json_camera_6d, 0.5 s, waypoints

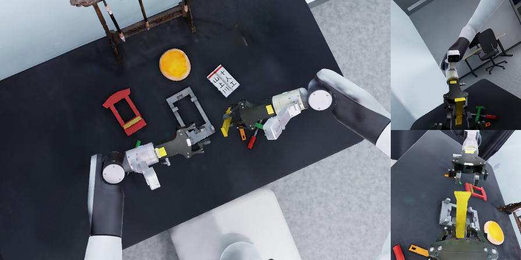R 98 -29 1155, -89 26 38, -40 -83 -38, 18. L 19 16 1108, 94 -33 3, 29 87 39, 32. Camera 1274, 0 -12 -99
{"right": {"position": [0.098, -0.029, 1.155], "rotation": [-0.213, 0.493, -0.844, -0.403, -0.831, -0.384], "gripper": 0.018}, "left": {"position": [0.019, 0.016, 1.108], "rotation": [0.151, 0.358, -0.921, 0.291, 0.875, 0.388], "gripper": 0.032}}

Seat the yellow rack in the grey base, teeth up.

{"right": {"position": [0.092, -0.023, 1.147], "rotation": [-0.120, 0.441, -0.890, -0.316, -0.866, -0.386], "gripper": 0.000}, "left": {"position": [0.020, 0.017, 1.108], "rotation": [0.147, 0.356, -0.923, 0.293, 0.875, 0.384], "gripper": 0.031}}
